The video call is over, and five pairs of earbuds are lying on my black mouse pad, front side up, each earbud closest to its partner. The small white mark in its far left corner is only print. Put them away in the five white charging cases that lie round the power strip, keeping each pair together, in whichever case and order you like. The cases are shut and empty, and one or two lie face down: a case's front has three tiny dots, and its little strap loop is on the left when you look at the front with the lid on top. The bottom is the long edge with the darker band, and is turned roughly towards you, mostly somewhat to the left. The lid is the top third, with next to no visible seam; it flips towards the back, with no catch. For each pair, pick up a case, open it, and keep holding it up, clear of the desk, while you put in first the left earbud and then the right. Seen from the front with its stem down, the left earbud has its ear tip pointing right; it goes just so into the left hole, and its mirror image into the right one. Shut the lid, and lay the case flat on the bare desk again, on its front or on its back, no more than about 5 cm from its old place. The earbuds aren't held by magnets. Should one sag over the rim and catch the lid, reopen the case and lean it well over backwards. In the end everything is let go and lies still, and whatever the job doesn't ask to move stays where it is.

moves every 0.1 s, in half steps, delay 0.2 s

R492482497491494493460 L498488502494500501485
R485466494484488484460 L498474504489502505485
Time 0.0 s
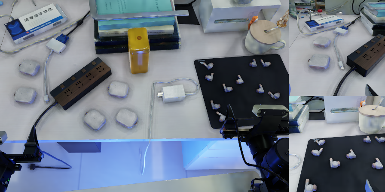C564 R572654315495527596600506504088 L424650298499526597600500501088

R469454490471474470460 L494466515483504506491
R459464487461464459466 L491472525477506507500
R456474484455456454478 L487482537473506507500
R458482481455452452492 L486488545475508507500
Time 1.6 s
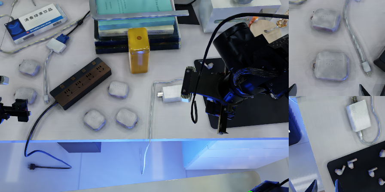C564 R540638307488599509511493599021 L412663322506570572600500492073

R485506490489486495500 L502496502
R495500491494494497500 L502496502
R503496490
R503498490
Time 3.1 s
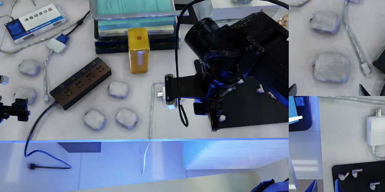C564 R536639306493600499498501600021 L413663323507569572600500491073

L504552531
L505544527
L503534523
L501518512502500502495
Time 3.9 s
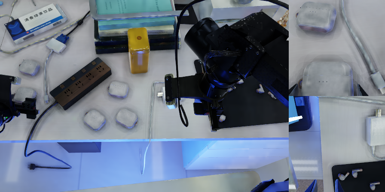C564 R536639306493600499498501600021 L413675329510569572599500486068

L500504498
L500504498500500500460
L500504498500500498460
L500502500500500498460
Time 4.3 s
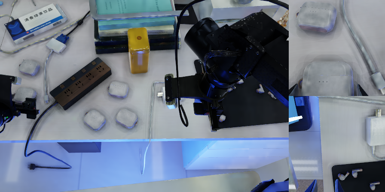C564 R536639306493600499498501600021 L413675329509569572599500487059

L502502498498500500460
L502502498498500500460
hold
hold
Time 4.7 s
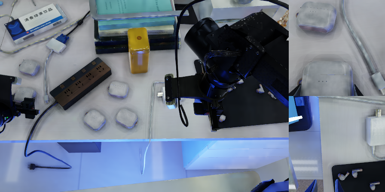C564 R536639306493600499498501600021 L413675329509569572599500487059

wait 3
L507478511502502498490
L515452522504506497490
L553428547517520490490
L587416565528530485490
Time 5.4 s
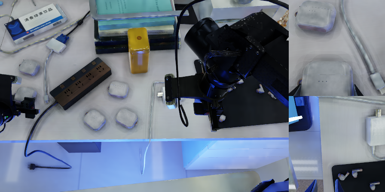C564 R536639306493600499498501600021 L414673330511570571599499486059

L615426564530538482490
L621432563533540480490
L629440550533544478490
L636442541535544476490
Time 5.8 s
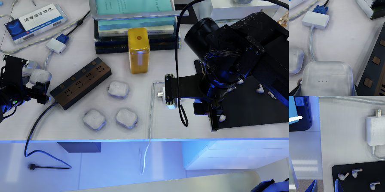C564 R536639306493600499498501600021 L433661340533557575593492465059

L642446525533546476490
L643448516533548476490
L643450499533548476490
L641454485531550476490
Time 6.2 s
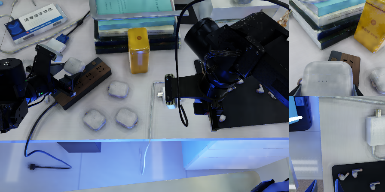C564 R536639306493600499498501600021 L459656345561539569578486439059

L639460469529550477490
L636464458529550477490
R487504508 L630472441527552477490
R472508517500500504500 L623474431527552477490
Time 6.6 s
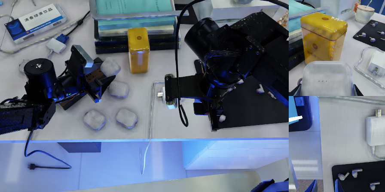C564 R536639306493600499498501600021 L486653339584521550554486417059

R461514523499500506500 L615480419527550477490
R455514525501502506500 L610486411525550477490
R453516524501502506500 L593494415523544481490
R453516522499502508500 L580498421520540482490
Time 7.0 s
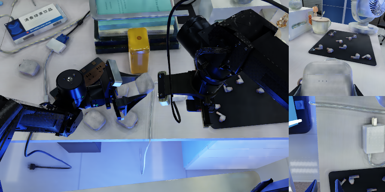C564 R530641309490600499497501600021 L509654324597506522523491403059

R461514519499502506500 L557498449516526486490
R468512516 L540498469513516490490
R483508510 L520490488511506493490
R491504505 L506488497509502495490
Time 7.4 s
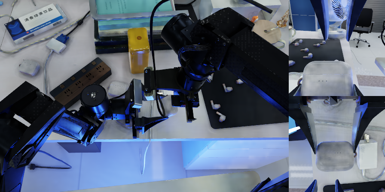C564 R523643312487599499498501600021 L522656313600498503503496400059

R498502504 L502486500509502495490
R498502504 L500486500507502495490
R498504502 L500488498506502497490
R498504502 L500488498506500497490
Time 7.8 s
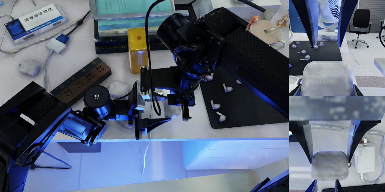C564 R522643313487599499498501600021 L522656313600497503503496400059

L500490500
L500492500
L500494500
L500496500
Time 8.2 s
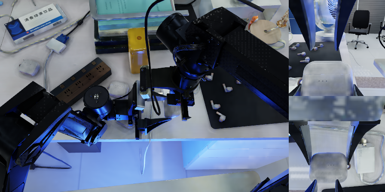C564 R522643313486599499498501600021 L522655313600496502502498400059

hold
hold
hold
hold
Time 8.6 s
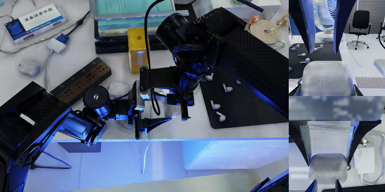C564 R522644313487599499498501600021 L522655313600496502502499400059

R502514500500500502500
R502528498
R508526501
R510518503
R516508504
R524504503
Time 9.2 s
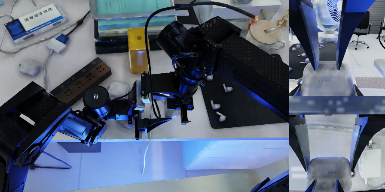C564 R522649312485599498499502600021 L522655313600496502502498400059

R530502504
R534504504 L500496502
R536508502501500494500 L500496502
R536512502501500494500 L500494500
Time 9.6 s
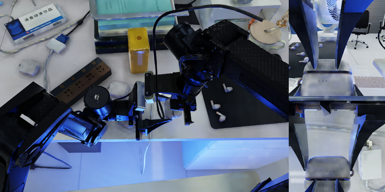C564 R524649312482598498498502600021 L523656313600497502502497400059

R532516502501498494500 L500492502
R526518501 L500492500
R514516502 L502494500
R516514502
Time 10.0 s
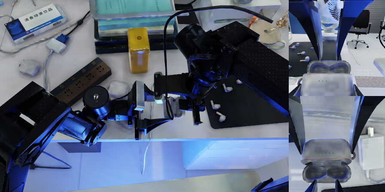C564 R530652312484599497499502600021 L522655313600495502502500400059

R512494503 L500506500
R506474503503502494500 L498506502
R530464506500504498514 L498504502
R552468504496508503514 L500506500
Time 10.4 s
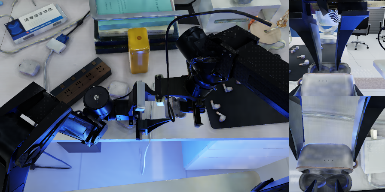C564 R530651313484599498498501600021 L523654312600495502502500400059

R582478504492516517508 L500506498
R594486504490520529500 L500506500
R593502497494522535500 L500506500
R583510494499524538500
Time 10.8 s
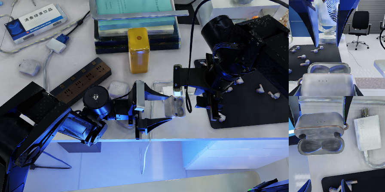C564 R544647314474597496510506599034 L522654313600495502502500400059

R571514495507526541500
R569518498515528540500
R565528496523530539500
R563536496530532538500
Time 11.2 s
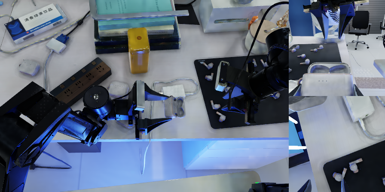C564 R560651313452587505529511595034 L522655313600495502502499400059

R549546496529526530500
R535550496528520522500
R516542500521510511500
R506530503513504506500
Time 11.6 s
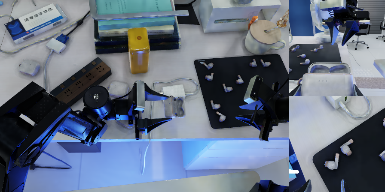C564 R570662310439574528547506588034 L522655313600495502502499400059

R501512504508500503500
hold
R498496502
R498496502
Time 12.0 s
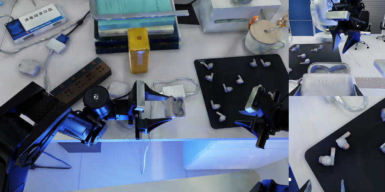C564 R571666310439572532548502588034 L522655313600496502502499400059

R498496502
hold
hold
hold
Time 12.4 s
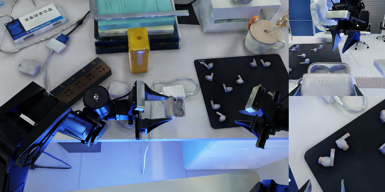C564 R571665311438571533548502588034 L522655313600496502502499400059

hold
R487510504500506500500
R475522507500512498500
R468536512500514500500
R474544517500516498500
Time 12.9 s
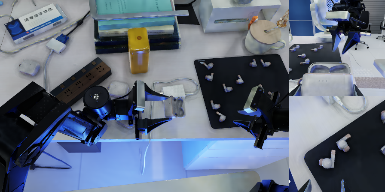C564 R568667311438571534550502587034 L522655313600496502502499400059

R484544516500512498500
R492536515502508496500
R499522512500504496500
R503510506
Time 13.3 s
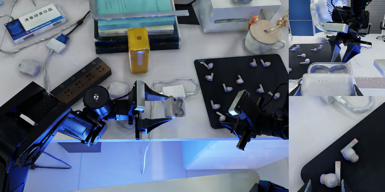C564 R563675312440570538555502584034 L522655313600496502502499400059

R505504505
R506504503
R506504503
R505504505500502496483
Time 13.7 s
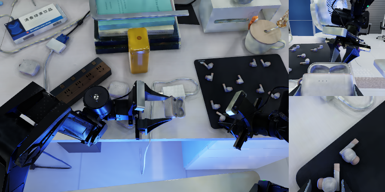C564 R563676313440570538555502583034 L522655313600496502502499400059

R504502502500502498483
R502502500500502498491
R502502500500500498494
R502502500500500498494
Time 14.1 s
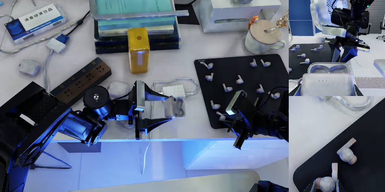C564 R563676313441571539556501583024 L522655313600496502502499400059

R502502498500500498494
R502502498500500498504
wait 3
R501478506498500498500
R503456512496498498500
R488424519492490497500
R474410517487484492500
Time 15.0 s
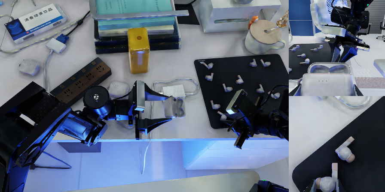C564 R565673315443573538556500583024 L522655313600496502502499400059

R454410511480476483500
R443416503474472479500
R432428494473466471500
R427438489474464465500
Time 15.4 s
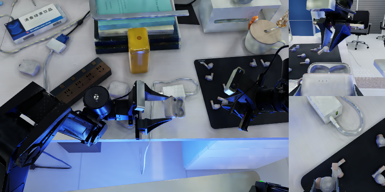C564 R558656319448582523542502591024 L522655313600496502502499400059

R419452484479460457500
R416462482484458454500
R420480478491464459500
R428494479496470463500
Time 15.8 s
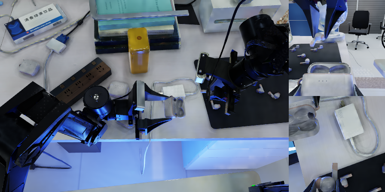C564 R542645318470596501515504599024 L522655313600496502502499400059

R449510486499482476500
R465518492499490488500
R484512496
R490504499
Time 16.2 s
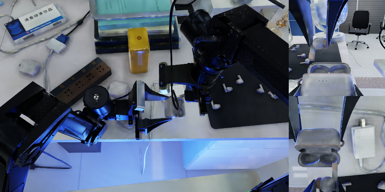C564 R532647316489599497500503600024 L522655313600496502502499400059

R494498497
R494498497
R494498497
R494498497
R494498497
R496498498
R496498498
hold
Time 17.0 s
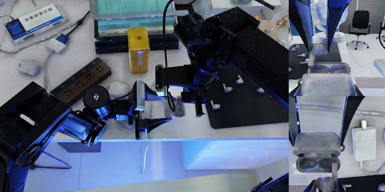C564 R531647316489599497500503600024 L522655313600496502502499400059

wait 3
R496506500
R494510499500502504500
R492514499
R490512501
